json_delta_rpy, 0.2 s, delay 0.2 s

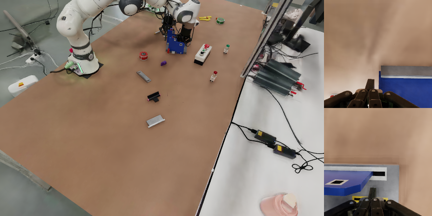R 457 39 33, -11 5 -99, 92 38 -9, 0. L 312 33 40, 23 -64 -74, 94 35 -1, 1. Camera 859 -1163 863, -24 55 -80, 88 47 6

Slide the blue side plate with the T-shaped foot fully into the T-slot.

{"left": {"position": {"x": 0.4, "y": 0.0, "z": 0.1}, "grip": 0.00}}
